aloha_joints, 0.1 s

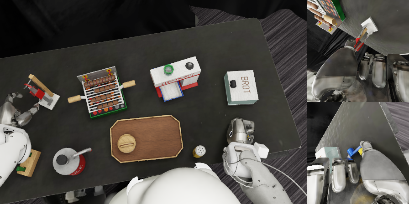R joints -15 -44 71 111 138 40 8, 364 -346 19, 28 -78 -56, -94 -34 0, 55, tips -48 -69 202, -45 -137 202, -17 -80 100, 3 -81 93, 21 -87 83. L joints 71 -72 -20 83 -43 -31 -12, 511 467 125, 54 -35 -77, 55 84 0, 58, tips -41 70 200, -41 141 201, -12 80 100, 8 81 93, 26 87 83. Camera 179 44 1070, 30 -3 -95, -9 -100 0
[1.240, -1.256, -0.353, 1.440, -0.757, -0.546, -0.216, 0.61, -0.041, 0.070, 0.200, -0.041, 0.141, 0.201, -0.012, 0.080, 0.100, 0.008, 0.081, 0.093, 0.026, 0.087, 0.083, -0.261, -0.766, 1.233, 1.942, 2.415, 0.690, 0.147, 0.58, -0.048, -0.069, 0.202, -0.045, -0.137, 0.202, -0.017, -0.080, 0.100, 0.003, -0.081, 0.093, 0.021, -0.087, 0.083]

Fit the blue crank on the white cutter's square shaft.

[1.240, -1.256, -0.353, 1.440, -0.757, -0.546, -0.216, 0.60, -0.041, 0.070, 0.201, -0.041, 0.141, 0.201, -0.012, 0.080, 0.100, 0.008, 0.081, 0.093, 0.026, 0.087, 0.083, -0.276, -0.731, 1.265, 1.942, 2.370, 0.667, 0.177, 0.12, -0.048, -0.069, 0.202, -0.045, -0.137, 0.202, -0.017, -0.080, 0.100, 0.003, -0.081, 0.093, 0.021, -0.087, 0.083]
